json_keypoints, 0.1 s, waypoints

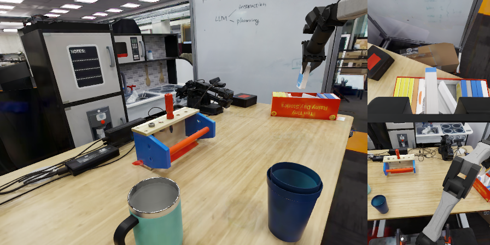R 400 -426 208, 33 -62 -72, -92 -37 -10, 17. Camera 238 587 342, 61 -71 -36, -77 -64 -5
{"arm": {"points": [361.1, -352.3, 293.9, 417.1, -419.4, 209.6, 383.3, -433.0, 206.0]}}

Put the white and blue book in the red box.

{"arm": {"points": [379.2, -355.3, 278.8, 417.4, -432.6, 194.8, 398.6, -439.5, 195.0]}}
